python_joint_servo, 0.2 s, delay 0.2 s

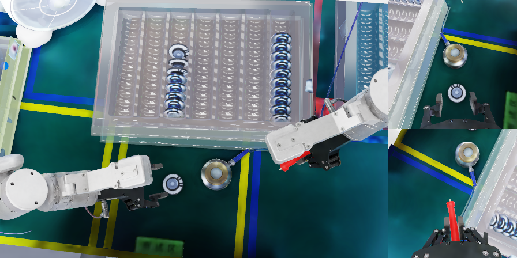R joints 84 53 -106 -107 24 13 61, 306 -103 114, -21 36 -91, 86 52 0, 13. L joints -61 84 113 -125 -39 5 -12, 236 146 70, 25 -66 -71, -94 -33 -2, 46. Camera 149 14 890, 23 9 -97, 12 -99 -6
right.servo_j([1.473, 0.923, -1.858, -1.863, 0.414, 0.231, 1.061])
right.gripper.move(0.013)
left.servo_j([-1.065, 1.472, 1.978, -2.180, -0.675, 0.085, -0.216])
left.gripper.move(0.046)

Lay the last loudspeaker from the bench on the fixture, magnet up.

right.gripper.move(0.000)
left.servo_j([-1.039, 1.456, 1.996, -2.157, -0.691, 0.051, -0.183])
left.gripper.move(0.045)
